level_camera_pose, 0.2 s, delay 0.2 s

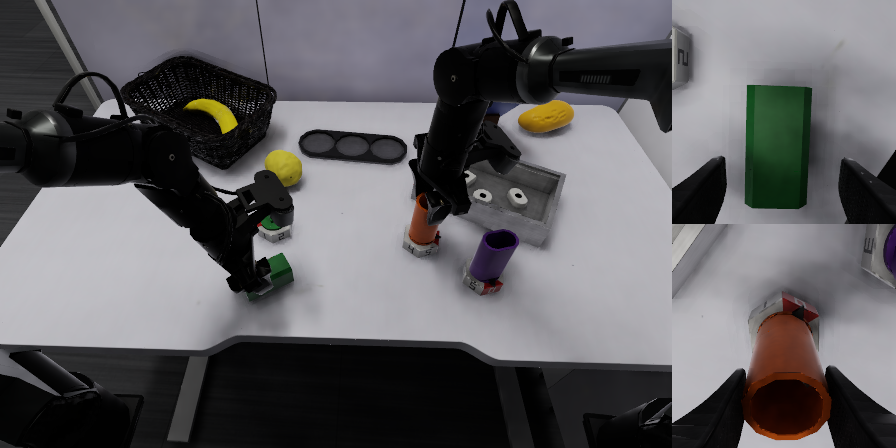R 138 443 396, -2 100 -1, 24 0 -97, 42. L -121 475 309, 22 97 11, 49 -1 -87, 62. Camera 536, -1 77 63, 100 1 0
R535611349498600499524500403042 L470619327522597511549499413062

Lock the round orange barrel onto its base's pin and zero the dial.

R535611349498600499524499403000 L470625328522597512550499413061
